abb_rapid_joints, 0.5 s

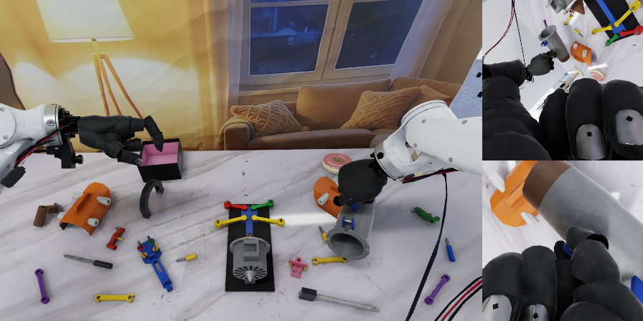R joints 4 -40 -31 -75 -58 -50 -13, 502 -276 160, 3 -35 -94, -53 -80 28, 7, tips -48 -121 187, -38 -134 192, -50 -116 104, -25 -109 113, -14 -106 108. L joints 47 -44 -60 -71 -22 -28 -64, 487 179 330, -47 -80 -36, 88 -43 -20, 43, tips -29 112 211, -14 155 213, -23 116 122, -2 109 119, 11 106 111. Camera 88 -19 703, 71 2 -70, 1 -100 -2
T_ROB_R: MoveAbsJ [4.4,-39.7,-30.6,-74.8,-58.4,-49.9,-13.0], vmax, fine, tool0;
T_ROB_R: g_MoveTo 7.3;
T_ROB_R: Set_thumb [-48.2,-120.7,187.1];
T_ROB_R: Set_index [-38.0,-134.4,192.2];
T_ROB_R: Set_middle [-49.8,-115.8,103.7];
T_ROB_R: Set_ring [-25.4,-108.7,112.8];
T_ROB_R: Set_little [-14.0,-106.4,107.5];
T_ROB_L: MoveAbsJ [46.8,-44.4,-60.2,-70.5,-21.9,-28.4,-63.5], vmax, fine, tool0;
T_ROB_L: g_MoveTo 42.6;
T_ROB_L: Set_thumb [-28.8,112.5,210.7];
T_ROB_L: Set_index [-13.8,155.3,213.4];
T_ROB_L: Set_middle [-23.3,116.2,121.6];
T_ROB_L: Set_ring [-2.4,109.3,119.1];
T_ROB_L: Set_little [11.3,105.9,111.3];

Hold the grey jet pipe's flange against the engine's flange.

T_ROB_R: MoveAbsJ [5.4,-46.4,-31.5,-71.2,-63.0,-48.1,-22.7], vmax, fine, tool0;
T_ROB_R: g_MoveTo 0.0;
T_ROB_R: Set_thumb [-48.5,-120.7,187.2];
T_ROB_R: Set_index [-38.1,-134.7,192.4];
T_ROB_L: g_MoveTo 45.3;
T_ROB_L: Set_thumb [-28.4,113.0,210.5];
T_ROB_L: Set_index [-13.4,154.7,213.1];
